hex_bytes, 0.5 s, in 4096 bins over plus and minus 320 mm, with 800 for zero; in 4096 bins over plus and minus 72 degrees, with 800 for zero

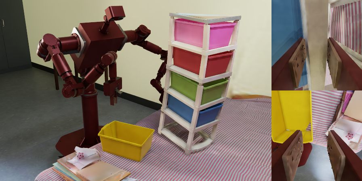R -134 588 1403, 0 100 0, -44 0 -90, 26. L 294 767 1781, 51 39 -77, -23 92 32, 22. Camera 1000, 0 34 94, 100 0 0

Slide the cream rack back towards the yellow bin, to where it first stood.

800800800800800800A797C283079680182D81CFFF
